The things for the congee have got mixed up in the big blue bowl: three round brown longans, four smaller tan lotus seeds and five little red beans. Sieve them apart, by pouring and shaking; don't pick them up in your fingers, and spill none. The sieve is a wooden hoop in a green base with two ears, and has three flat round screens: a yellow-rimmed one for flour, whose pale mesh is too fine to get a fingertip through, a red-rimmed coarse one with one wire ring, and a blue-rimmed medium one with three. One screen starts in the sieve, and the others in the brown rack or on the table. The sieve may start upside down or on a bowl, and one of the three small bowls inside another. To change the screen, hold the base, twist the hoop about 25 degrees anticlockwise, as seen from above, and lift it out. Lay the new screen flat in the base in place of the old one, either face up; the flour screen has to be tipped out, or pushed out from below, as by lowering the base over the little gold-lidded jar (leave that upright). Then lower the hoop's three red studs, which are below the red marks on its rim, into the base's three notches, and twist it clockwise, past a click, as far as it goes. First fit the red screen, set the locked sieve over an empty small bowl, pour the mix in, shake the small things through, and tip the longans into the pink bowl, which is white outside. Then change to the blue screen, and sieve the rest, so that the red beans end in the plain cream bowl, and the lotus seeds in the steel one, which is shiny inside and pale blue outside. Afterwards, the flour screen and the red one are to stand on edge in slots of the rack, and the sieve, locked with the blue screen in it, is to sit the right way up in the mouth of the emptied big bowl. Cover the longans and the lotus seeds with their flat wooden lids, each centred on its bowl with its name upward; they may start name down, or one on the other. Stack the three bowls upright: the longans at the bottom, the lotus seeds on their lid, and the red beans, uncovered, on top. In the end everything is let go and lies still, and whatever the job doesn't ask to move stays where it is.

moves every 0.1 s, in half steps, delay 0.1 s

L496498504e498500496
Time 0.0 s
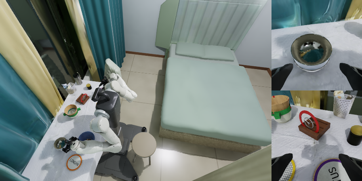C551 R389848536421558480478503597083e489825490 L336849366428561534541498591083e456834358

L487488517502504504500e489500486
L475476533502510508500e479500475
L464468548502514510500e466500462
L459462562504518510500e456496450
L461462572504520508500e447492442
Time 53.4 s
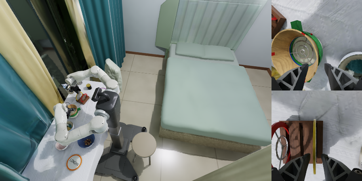C551 R323855525500600500410500543022e398768530 L323846446492595530526531408029e362779354

R503472486494506506500
R501470486494504506500
R503470486496504506500
R502478490498504504500
R503490484494506506500
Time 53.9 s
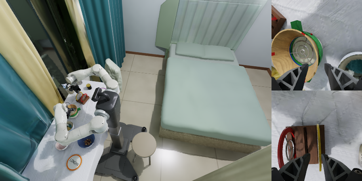C551 R325850521496600496412498548022e402767534 L323846446492595530526531408029e362779354

R507500476490508508500
R511504471490508508500
R513506471490508508500
R511504475492508508500
R511506475492508508500
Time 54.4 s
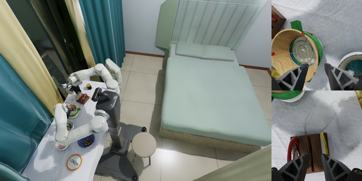C551 R326849516488599490416495554022e408768538 L323846446492595530526531408029e362779354

R511506471490508508500
R513508471490508508500
R513508471490510508500
R511506473492508508500
R511506475492508508500
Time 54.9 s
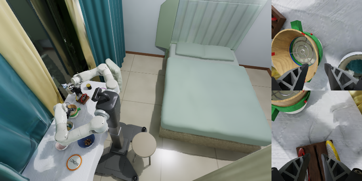C551 R329851509479596483422493562022e415772541 L323846446492595530526531408029e362779354

R511506473490508508500
R513508471490508508500
R513508471490510508500
R513506475490508506500
R513506475492508506500
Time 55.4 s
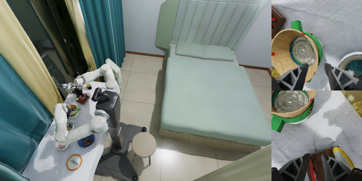C551 R331852503470593478428493569022e421776544 L323846446492595530526531408029e362779354

R511506473492508510500
R513508471490508510500
R513508471490510508500e520498505
R511506473492508506500e514496505
R513506475492506508500
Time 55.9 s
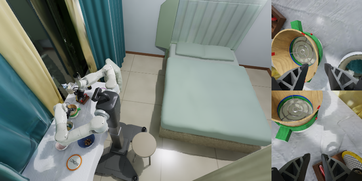C551 R333854496460588474434493575022e427777545 L323846446492595530526531408029e362779354

R511506475490508508500
R515508471490510508500
R513506471490510508500
R513508473490506506500
R511506475492506508500
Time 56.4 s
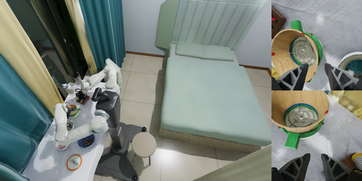C551 R336855490451582471441494581022e431778546 L323846446492595530526531408029e362779354

R511506477492508508500
R513506475492508506500
R511506479492508506500
R511506479492506506500
R511508483494506504500
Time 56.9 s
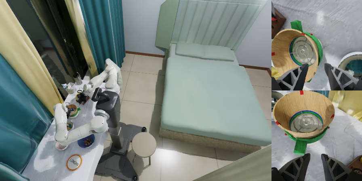C551 R338855484443576469448496585022e434780546 L323846446492595530526531408029e362779354

R507508486496504502500
R507506488496504502500
R507504488496504504500
R507506486496502504500
R508506490496502502500
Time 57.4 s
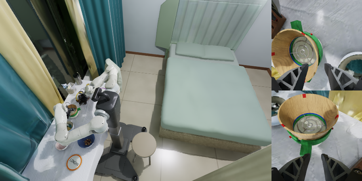C551 R339856481439573468451497587022e435780546 L323846446492595530526531408029e362779354

R506504490496504502500
R506504490
R506506492498502502500
R506504492496502502500
R506504490
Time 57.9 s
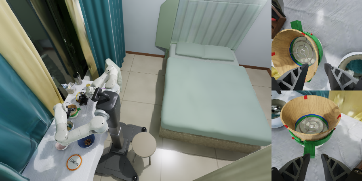C551 R340857479437570468454498589022e436781546 L323846446492595530526531408029e362779354

R504504492498502502500
R504504492498502502500
R506504490496502502500
R504502490
R506504490498502502500
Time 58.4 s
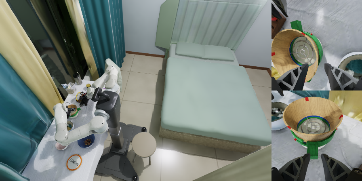C551 R341857478434568468455499590022e436782546 L323846446492595530526531408029e362779354

R506504490
R506504490496502502500
R504502492
R504504496
hold
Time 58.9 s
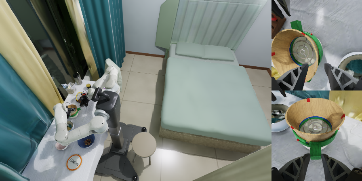C551 R341857476433567468457500590022e436782546 L323846446492595530526531408029e362779354

hold
hold
R492510494500500500523 L498506502
R484518491500500500523 L498512504
R482522491500498500513 L498518504
R482522493 L498518504
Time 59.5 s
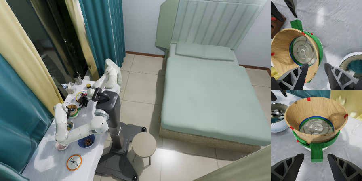C551 R339860475433567468457500590044e433784546 L322847446492595530526531409029e361779355

R482520495 L498516504
R484518495 L498514504
R486518495 L498514502
R486516493 L498514502
R488514495 L498512502498498500500
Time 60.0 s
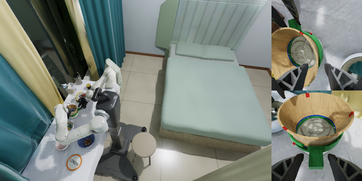C551 R335864473433567467456500590045e429787544 L322851447492595530526531409029e361780356

R490512496 L500512502
R494510498 L500508502
R496506498 L498510500
L498512504
L500514504
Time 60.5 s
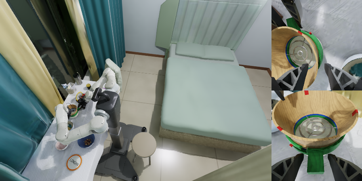C551 R334866472433567467456500590045e426788543 L321852448492595529526531409029e361781357

L500512504
L498510502
L498510502
L498510502
L500510502
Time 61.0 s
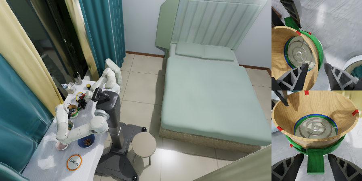C551 R333866472433567467456500590045e426788543 L321855448492595529527530409029e361782358

L500510502
L500508502
L500508502
L500508502
L500510502
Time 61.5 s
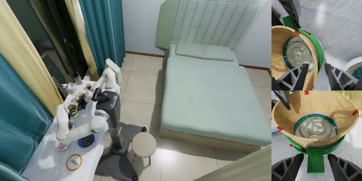C551 R333866472433567467456500590045e426788543 L321857449492595529527530409029e361783358

L498510502
L500510504
L500508502
L500506502
hold
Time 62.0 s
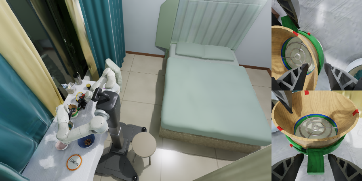C551 R333866472433567467456500590045e426788543 L321858449492595529527530409029e361784359

hold
hold
hold
R500500500500500500460 L500500500500500500471
R500500500500500500460 L500500500500500500471
R500500500500500500469 L500500500500500500483
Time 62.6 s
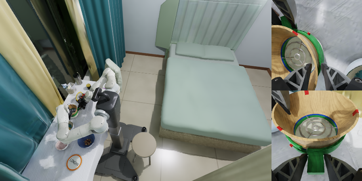C551 R333866472433567467456500590028e426788543 L321859449492595529527530408010e361784359

R502500498500498498477
R502500498500498500477
R502500500500500500477
L506500502502488500498
L512500505502474500498
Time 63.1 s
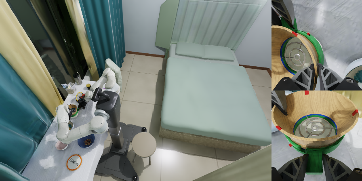C551 R333866473433567467456500590024e426788543 L321859449491595529528530409003e361784359

L516498507500470500497
L520498509500470500497
L521498511500470500497
L519498511500470500497
L517498513502472500497
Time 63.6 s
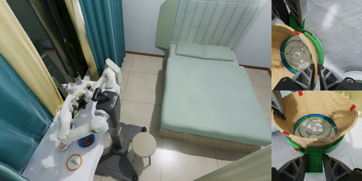C551 R333866473433567467456500590024e426788543 L324859451483595525552530420004e361785360

L515498513502474500497
L510498510500482500497
L506494506500494500497
L502488504
L502486502
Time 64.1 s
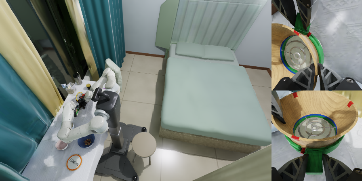C551 R333866473433567467456500590024e426788543 L327859452479595522564530429004e361787362

L500484504
L500484504
L500486504
L500488504
L500488502
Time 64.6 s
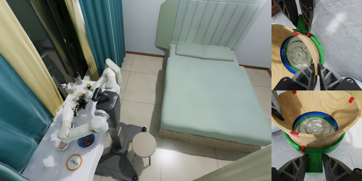C551 R334866472433567467456500590024e426788543 L327857452480595522564530429003e361786362

L500486502
L500486504
L500488502
L502490500
L502490500
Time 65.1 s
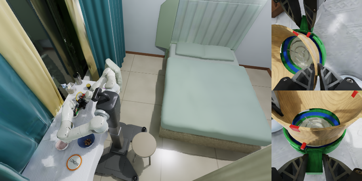C551 R334866472433567467456500590024e426788543 L327855453479595522564531429003e360785362

L502490500
L500488500
L500490500
L500492500
L502496500
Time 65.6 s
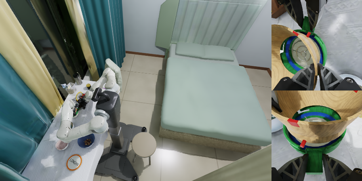C551 R334866472433567467456500590024e426788543 L327853453479595523564531429003e360784362

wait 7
R500500500500500500530
R500500500500500500530
R498500500500500500524
R498498500500500500506
R498498500
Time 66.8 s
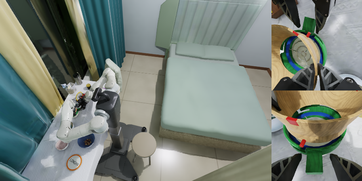C551 R334866472433567467456500590052e426788543 L327852453479595523564531429003e360784361

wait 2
L497494488
L497488478
L495486474
L497488476
L497488476
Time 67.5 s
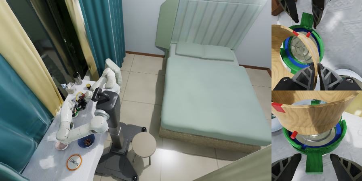C551 R334866472433567467456500590053e426788543 L326850448479595522564531429003e361782358

L497486476
L499490484
R502492500502498498500 L497494482
R504484502 L497498478
R502478504504498498500 L495496470
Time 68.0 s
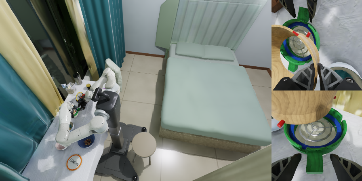C551 R334865472434568467455500590053e426788543 L325848443479595523564531429003e362781353

R502480506 L497496472
R500478504504498498500 L497496472
R502480506504496498500 L497498474
R502478506502496498500 L497498474
R502484506 L497498480
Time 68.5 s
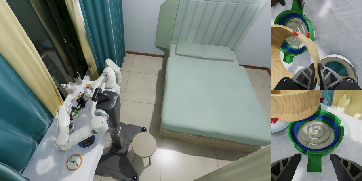C551 R335861473437570468453499588053e427785544 L324847435479595522564530429003e365780347

R494488500504498498500 L497498480
R488490497506496496500 L495496476
R482488495506494496500 L495496472
R482490497506494494500 L495496472
R482490497506496494500 L497498474
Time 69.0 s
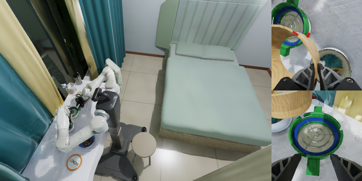C551 R333858472441574468450497586053e424784543 L323846429479595522564530429003e368779341

R480488495506496496500 L495498472
R480490495506494496500 L495498472
R486492497506496498500 L495496480
R488494499506496498500 L497496482
R490498496504494494500 L497498478
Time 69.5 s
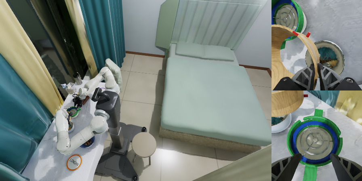C551 R329856471446578469446495584053e419784541 L322846422479595522564530429003e371778336

R488498499504494494500 L495498472
R488498501506496496500 L495496472
R490498498506494496500 L495496472
R490498496506494494500 L495498474
R488498499506494494500 L495498474
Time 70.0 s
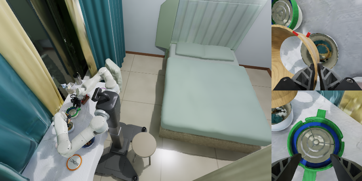C551 R327855470452582470441495581053e414783540 L321845415480595522564530429003e374778332

R492500498504496496500 L495496480
R494502500506496498500 L495496480
R496504498506494496500 L497498476
R494502496506494494500 L495498472
R492502500506494494500e475476489 L495496474
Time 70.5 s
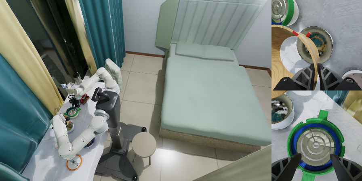C551 R325855469457585471437494577053e410782537 L320845408480595522564530429003e377777328

R494502498506494494500e475472489 L495496476
R492502502506496496500 L495498476
R494502500504496496500 L495498478
R496504500504496496500 L495498480
R496502500504496496500e484476491 L495498484
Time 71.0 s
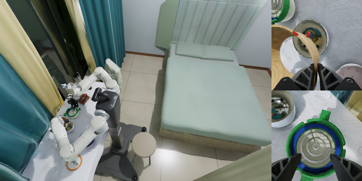C551 R323855468462588472433494574053e404778535 L319844402480595522564530429003e381776325

R494504498508492494500e471466483 L498498492
R490504498512488491500 L498500498
R488506499512488489500
R488506501510490490500
R490504500508492492500e469466471
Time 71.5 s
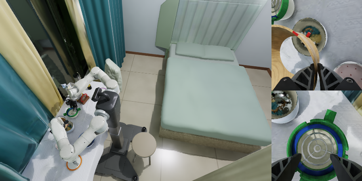C551 R322856466471592475426495568053e397772529 L319844401479595522564530429003e382776324

R492504500508492492500e471462471
R490504502508492494500
R490504504508494496500
R494504502508494494500
R496504500506494494500e479468469
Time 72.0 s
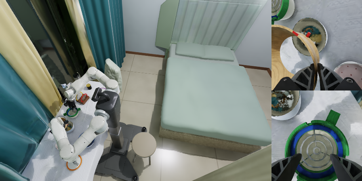C551 R320857465479595478422497562053e391766523 L318844401479595523564531429003e382776324

R496504502504496496500e483466475
R494502508506496498500
R494504504506494496500
R494504500506494494500
R492504500506494494500e480478465
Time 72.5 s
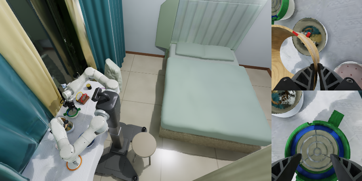C551 R319857465485597481418498558053e387761517 L318844401479595523564531429003e382776324

R492504500508494494500e480476461
R492502504508494496500
R492504504506494496500
R494504504504496496500
R496502502e495488484
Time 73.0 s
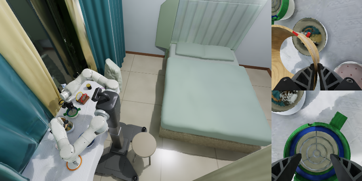C551 R318858464491598484415501553053e383758510 L318844401479595523564531429003e382776324

R498502504e498488492
R498502506
R500502504
hold
hold
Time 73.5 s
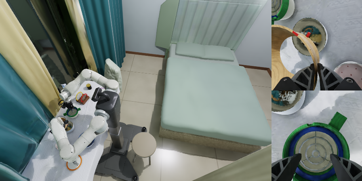C551 R318858464491599485415501553053e382757508 L318844401479595523564531429003e382776324

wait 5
R500508502
R500514502500498500500
R500518502
R500518500
R500516498500498500500
R500516500
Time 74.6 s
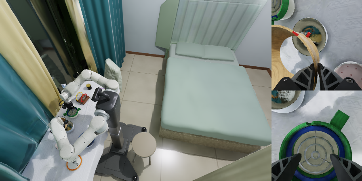C551 R317861464491598485415500552053e382758507 L318844401479595523564531429003e382776324

R502514500500498500500e495496488
R502512500e495494486
R498508502
R498508502502498500500
R500510500
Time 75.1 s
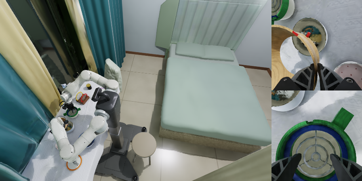C551 R317863464491598485414500551053e381758506 L318844401479595523564531429003e382776324

R500510500
R500510500
R500510500
R502510500
R500510500
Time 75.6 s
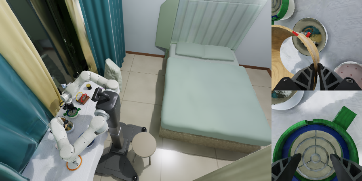C551 R318865464492598485414500550053e380760505 L318844401479595523564531429003e382776324

R500510500
R500510500
R500508500
R500506500
R500504500
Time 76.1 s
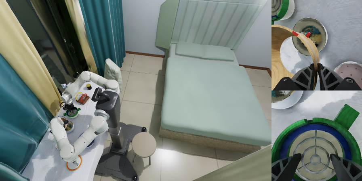C551 R318867464492599485414500550053e380761505 L318844401479595523564531429003e382776324

hold
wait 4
R500500500500498500460
R500500500500498500460
R500500500500500500460
R500500500500500500460
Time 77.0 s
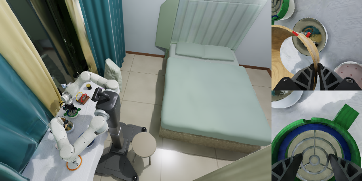C551 R317867464492599485413500550047e380761505 L318844401479595523564531429003e382776324

R500500500500500500460
R502488500
R502476500
R500470500
R498468500
